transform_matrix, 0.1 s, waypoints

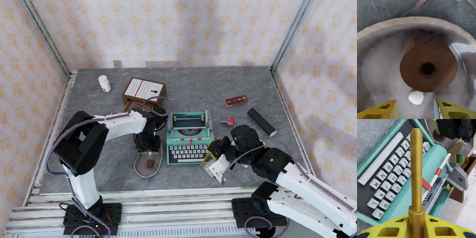R 176 -126 151, 45 60 -66, 39 53 75, 9. L 243 109 25, 0 1 -100, -2 -100 -1, 25. Camera -161 14 866, 56 -3 -83, -4 -100 1
right matrix: -0.803 0.392 0.449 0.176 0.596 0.535 0.599 -0.126 -0.005 0.748 -0.663 0.151; gripper: 0.009
left matrix: 1.000 -0.020 -0.004 0.243 -0.020 -1.000 0.006 0.109 -0.004 -0.006 -1.000 0.025; gripper: 0.025

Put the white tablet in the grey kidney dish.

right matrix: -0.788 0.373 0.490 0.197 0.616 0.477 0.627 -0.097 0.000 0.796 -0.605 0.162; gripper: 0.000
left matrix: 1.000 -0.023 0.003 0.242 -0.023 -1.000 0.004 0.109 0.003 -0.004 -1.000 0.054; gripper: 0.026
